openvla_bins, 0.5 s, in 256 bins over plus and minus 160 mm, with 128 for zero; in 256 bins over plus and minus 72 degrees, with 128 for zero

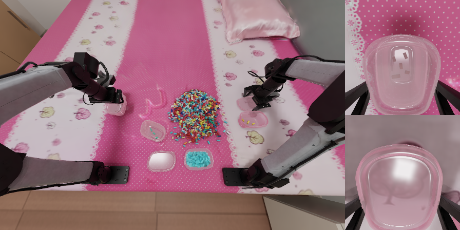R 445 -70 615, 3 43 90, 23 87 -43, 93. L -299 -73 540, 1 19 98, 100 3 -1, 86. Camera 552, 0 -40 -92

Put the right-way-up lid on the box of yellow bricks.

127 124 120 128 129 128 229 128 129 128 128 128 128 211
